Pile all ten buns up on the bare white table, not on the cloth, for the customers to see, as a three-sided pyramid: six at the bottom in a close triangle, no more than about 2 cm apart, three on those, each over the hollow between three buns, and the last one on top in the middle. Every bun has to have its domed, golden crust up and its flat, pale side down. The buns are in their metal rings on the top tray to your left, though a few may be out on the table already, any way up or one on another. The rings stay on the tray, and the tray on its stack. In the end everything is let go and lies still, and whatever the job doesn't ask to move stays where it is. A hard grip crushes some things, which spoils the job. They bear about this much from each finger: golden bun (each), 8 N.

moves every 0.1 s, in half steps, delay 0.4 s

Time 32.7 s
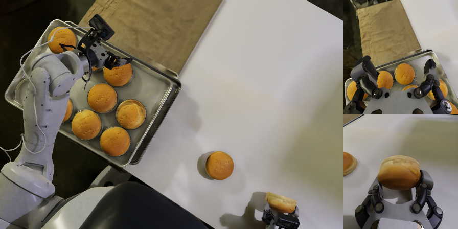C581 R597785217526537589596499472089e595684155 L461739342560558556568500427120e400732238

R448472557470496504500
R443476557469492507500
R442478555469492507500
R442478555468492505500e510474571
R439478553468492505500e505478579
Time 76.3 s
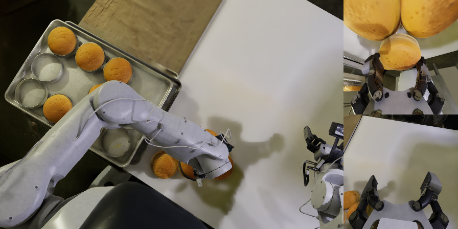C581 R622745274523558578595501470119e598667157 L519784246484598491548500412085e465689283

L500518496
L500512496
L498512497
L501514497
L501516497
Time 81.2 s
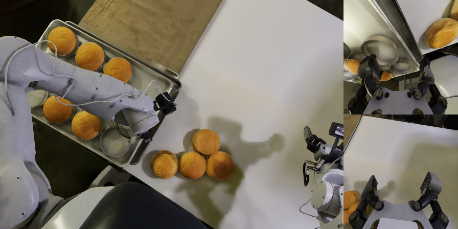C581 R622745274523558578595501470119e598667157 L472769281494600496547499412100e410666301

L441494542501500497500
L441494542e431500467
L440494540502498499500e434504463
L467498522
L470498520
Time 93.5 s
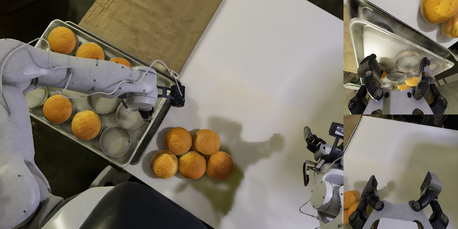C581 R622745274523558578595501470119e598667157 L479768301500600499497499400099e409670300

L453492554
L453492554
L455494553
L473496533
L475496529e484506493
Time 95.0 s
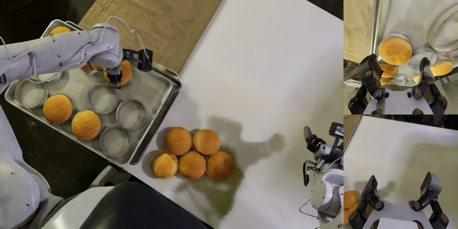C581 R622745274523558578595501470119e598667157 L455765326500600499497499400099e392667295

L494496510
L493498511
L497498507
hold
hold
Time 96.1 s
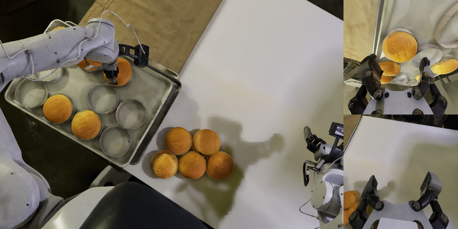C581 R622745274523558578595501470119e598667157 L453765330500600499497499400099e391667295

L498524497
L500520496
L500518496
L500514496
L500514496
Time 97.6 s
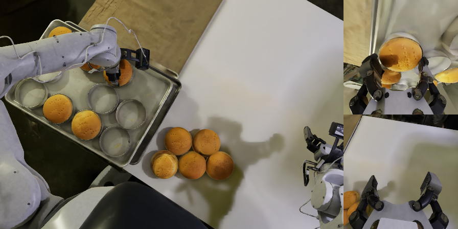C581 R622745274523558578595501470119e598667157 L453774330500600500497500400093e394670296

L500502500500500500495
L500500500500500500495
L500500500500500500495
L500500500500500500495
L500500500500500500509
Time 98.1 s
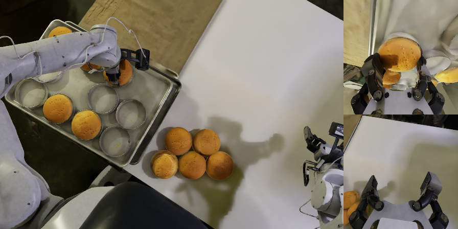C581 R622745274523558578595501470119e598667157 L453774329500600499497499400085e394671296

hold
hold
hold
hold
L500486500500500500507
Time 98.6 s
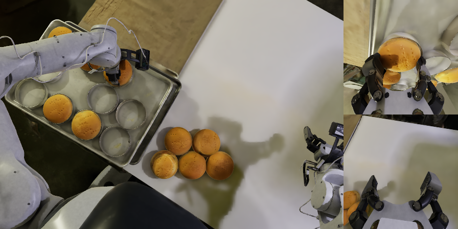C581 R622745274523558578595501470119e598667157 L453774329500600500497500400084e394670296

L500472500
L511450498
L521436497
L543450486
L556470476
L564486466
L565492468
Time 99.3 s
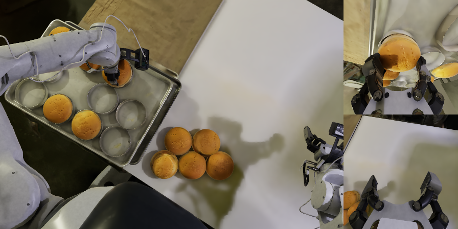C581 R622745274523558578595501470119e598667157 L453768328499600499497499400084e393669296

L565496468
L566496465
L565498464
L565498464e543518509
L563498465e545516508
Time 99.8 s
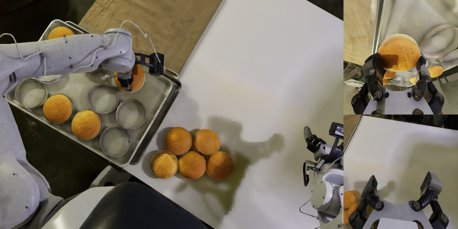C581 R622745274523558578595501470119e598667157 L468763320500600500498500400084e400668298

L563498465
L563498465
L564498466
L563498465
L563498465
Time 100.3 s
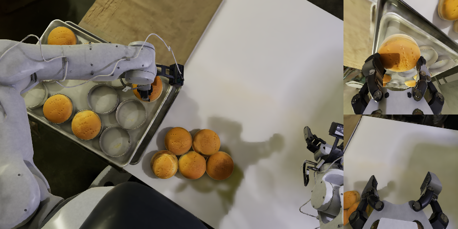C581 R622745274523558578595501470119e598667157 L482763312500600500498500400084e410671301

L563498465
L563498465
L563498465
L563498465e563494493
L559510467e564496490
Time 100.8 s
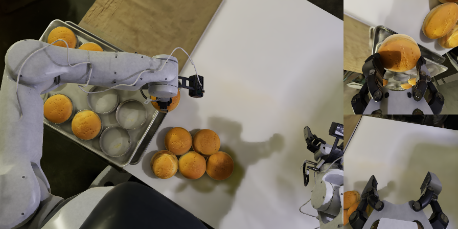C581 R622745274523558578595501470119e598667157 L498763302500600500498500400084e425673301

L557518475
L547536477
L539550476
L527562484
L521564488
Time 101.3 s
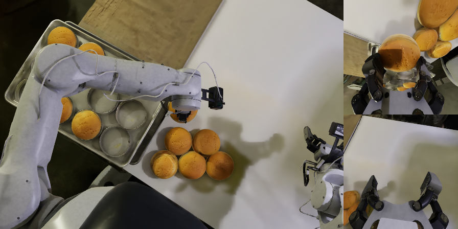C581 R622745274523558578595501470119e598667157 L513765294500600500497500400084e440675299

L509540492
L504534495
L504538500
L501542497
L502526496
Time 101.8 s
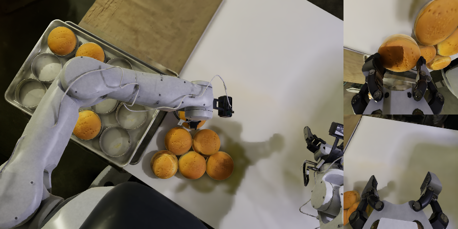C581 R622745274523558578595501470119e598667157 L520778290500600500497500400084e449681295

L503520498
L502520499
L500520500
L502514499
L503512498
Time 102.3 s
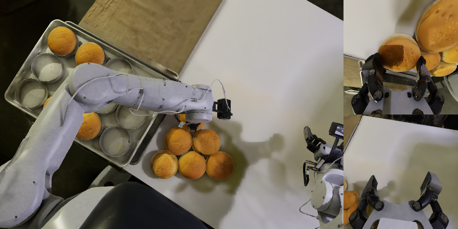C581 R622745274523558578595501470119e598667157 L520786290500600500497500400084e451686293

L502508499
L502510499
L502512499
L502510499
L502504499500500500517
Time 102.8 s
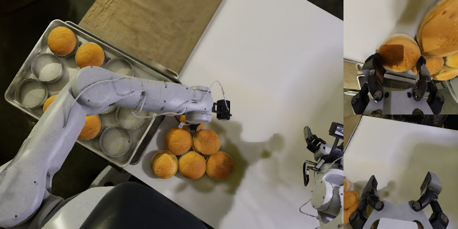C581 R622745274523558578595501470119e598667157 L520790290500600500497500400084e452688291

L503500501500500500517
L502500499500500500511
hold
hold
hold
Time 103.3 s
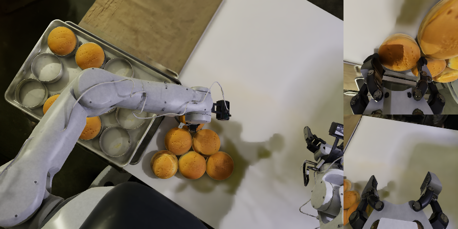C581 R622745274523558578595501470119e598667157 L520792290500600500498500400094e452689291

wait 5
L497470499
L495442499
L490426506
L482428506
L465438504
L454444502
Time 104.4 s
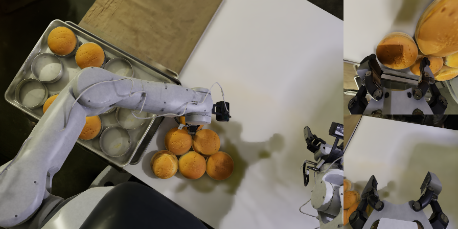C581 R622745274523558578595501470119e598667157 L519787289499600499497499400100e450686292

L440460501
L436472499
L429484498
L428488496
L428492496
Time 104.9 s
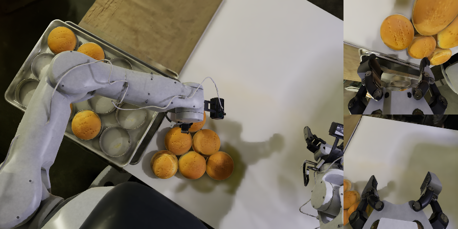C581 R622745274523558578595501470119e598667157 L511774288499600499498499400100e440679298

L428492496
L426494497
L428494496
L428494496
L428492496
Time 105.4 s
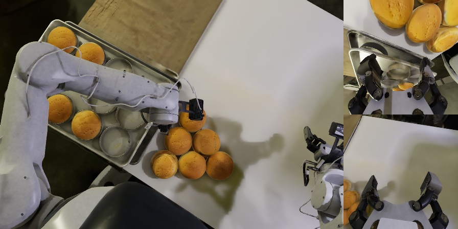C581 R622745274523558578595501470119e598667157 L492770287499600499497499400100e422674301

L428492496
L428492496
L428494496
L429494494
L429494494
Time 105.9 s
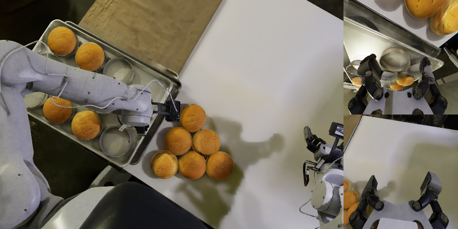C581 R622745274523558578595501470119e598667157 L474769285499600500497500400100e405671299

L429494494e422496458
L429494494e420496452
L427494490
L426494493
L428496492
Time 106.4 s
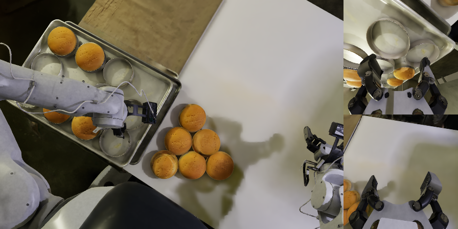C581 R622745274523558578595501470119e598667157 L456767284500600500497500400100e387667292

L457496495
L465496495
L461496498
L459498497
L473498498
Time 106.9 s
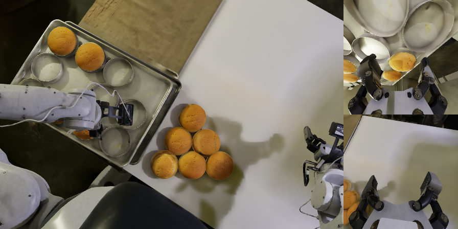C581 R622745274523558578595501470119e598667157 L440766283499600500497500400100e371666281

L477498497
L479498496
L479500496
L484500496
L485500498
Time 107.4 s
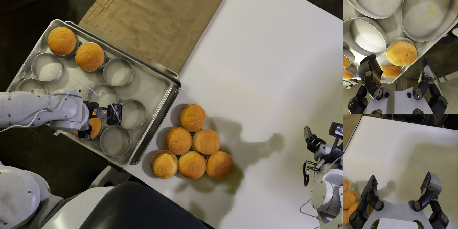C581 R622745274523558578595501470119e598667157 L432766282500600500497500400100e364664272

L492500498
L489500497
L486500497
L486500497
L493500497
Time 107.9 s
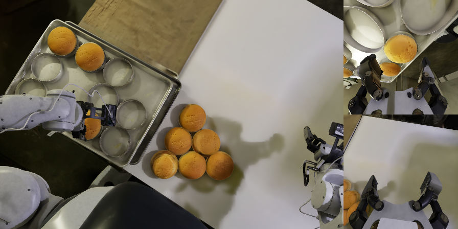C581 R622745274523558578595501470119e598667157 L428765282500600500497500400100e361663268

hold
hold
hold
L501514497
L502528496
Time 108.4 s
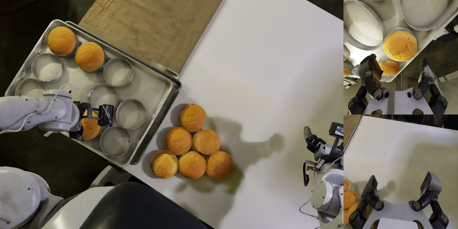C581 R622745274523558578595501470119e598667157 L426765282499600500497500400100e360663266

L501522497
L499518498
L501518502
L498520501
L498516501
L500516500
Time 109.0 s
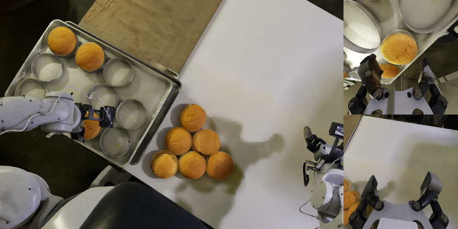C581 R622745274523558578595501470119e598667157 L426769281500600500498500400100e361663268

L500510500
L500510500
L500512500
L500512500
L498506501500500500495
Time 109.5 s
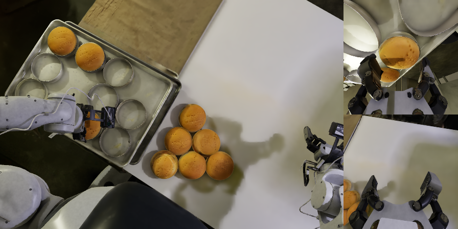C581 R622745274523558578595501470119e598667157 L426773281500600500498500400100e363664270

L498502501500500500495
L500502500500500500495
L498500501500500500495
L499500503500500500495
L501500502500500500495
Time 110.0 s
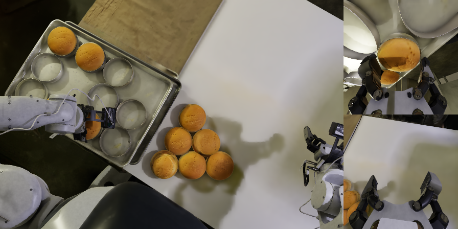C581 R622745274523558578595501470119e598667157 L426775281500600500497500400096e364664271

L501500502500500500495
L501500502500500500495
L501500502500500500495
L501500502500500500495
L501500502500500500495
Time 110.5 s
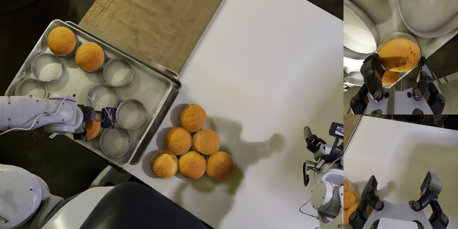C581 R622745274523558578595501470119e598667157 L426775281500600499498499400088e364664271

L501500502502500499509
L501498502
L501498497
L499500498
hold
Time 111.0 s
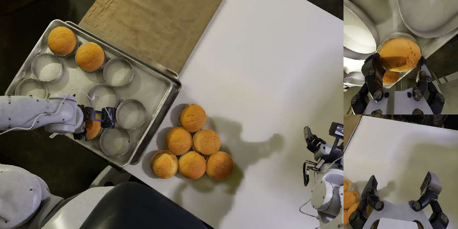C581 R622745274523558578595501470119e598667157 L426775281500600499498499400086e364664271

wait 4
L499486498498500501507
L500472500
L513452502
L522440498
L544454492
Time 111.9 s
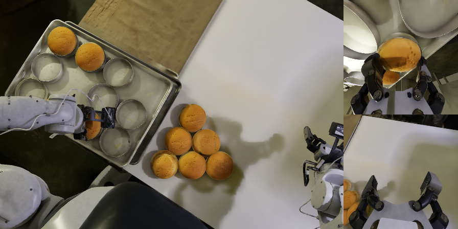C581 R622745274523558578595501470119e598667157 L425774281499600499498499400087e363664271

L561474489
L570488481
L569496480
L569498480
L567498479
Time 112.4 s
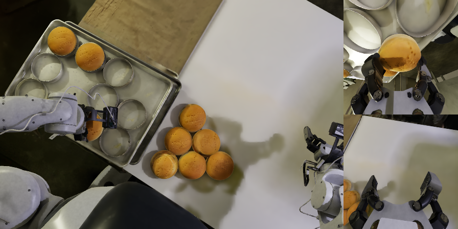C581 R622745274523558578595501470119e598667157 L431765279499600499499499400086e363664270

L567498479
L567500479e568530548
L567500479e572532543
L569502475
L567500476
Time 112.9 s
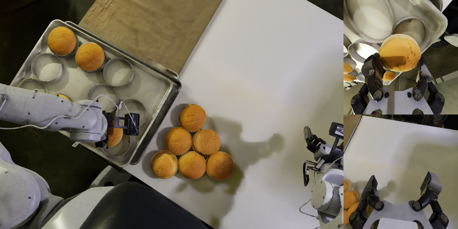C581 R622745274523558578595501470119e598667157 L449764273500600499499499400086e380668287

L568500478
L568500478
L568500478
L567498476
L567498476
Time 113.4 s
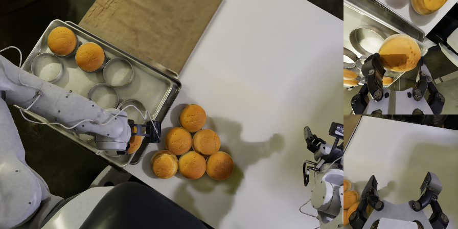C581 R622745274523558578595501470119e598667157 L464764268500600499498499400086e397673296

L567500476e584500508
L567502476e586494504
L567508483
L566514482
L562522479
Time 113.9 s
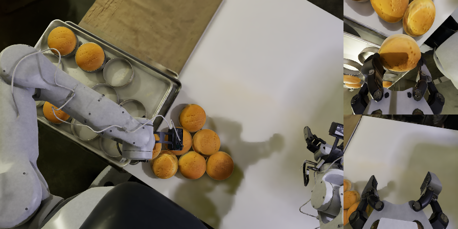C581 R622745274523558578595501470119e598667157 L482764261499600498498498400086e418678300

L559530478
L536520486e546502491
L528520488e539498491
L529524494
L530524491
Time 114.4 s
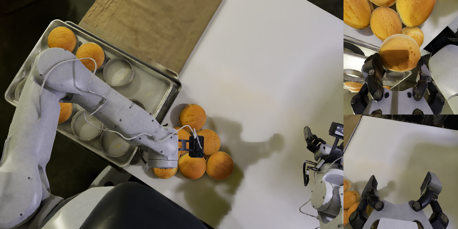C581 R622745274523558578595501470119e598667157 L497768258500600500498500400086e434680299

L518518491
L512516493
L510518494
L508518493
L506516494
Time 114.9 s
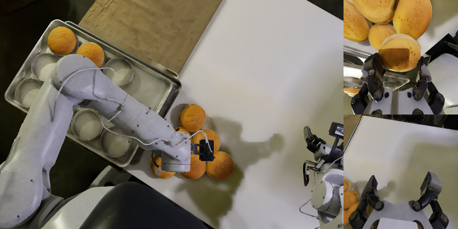C581 R622745274523558578595501470119e598667157 L504774255500600499498499400086e443683296

L506514494e514500496
L504508495e512496497
L504506500
L507508500
L505510497
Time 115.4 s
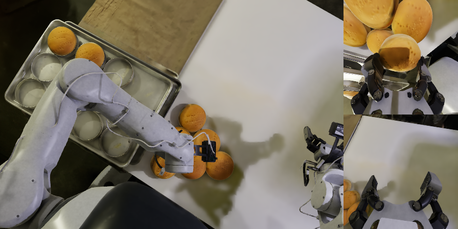C581 R622745274523558578595501470119e598667157 L506778254500600499498499400086e446685295

L502506496500502500514
L502502496500502500514
L502500496500502500510
hold
hold
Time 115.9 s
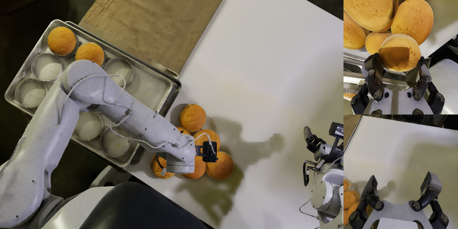C581 R622745274523558578595501470119e598667157 L507780254500600500498500400090e447685294

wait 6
L484478508500498500500
L468456512
L453458523502496499500
L445472526502494499500
L437484526
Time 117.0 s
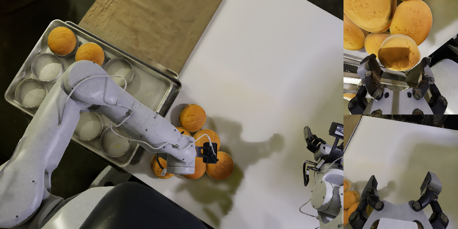C581 R622745274523558578595501470119e598667157 L506779254500600499497499400100e446684295

L437486526499496498500
L437488526499494498500
L437490526
L437492526500496500500
L437492526500494500500
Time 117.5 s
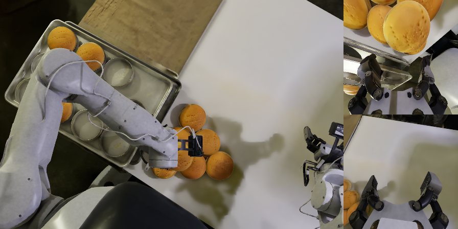C581 R622745274523558578595501470119e598667157 L492772260500600500500500400100e432678300

L437494526500494500500
L437494526e417494489
L437494526500494500500e415494483
L435496520498492501500
L433496521500494500500
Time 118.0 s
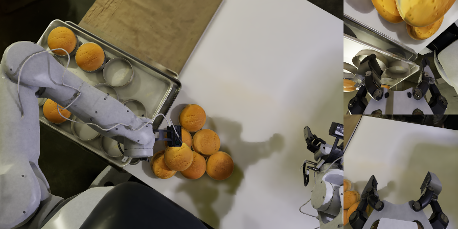C581 R622745274523558578595501470119e598667157 L477770265500600500504500400100e415674301

L435494525
L435494525500494500500
L437494526500492500500
L437494526499494498500
L438494525499494498500e422490444
